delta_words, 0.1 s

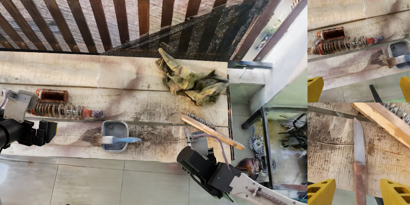R 127 849 157, -9 84 54, 98 -1 17, 56. L -349 638 211, 15 83 54, 97 0 -26, 94. Camera 904, -2 92 38, 100 2 0

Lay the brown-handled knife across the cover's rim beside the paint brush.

R right 6 down 19 away 3 tipaway 0 open 1 L right 0 tipaway 0
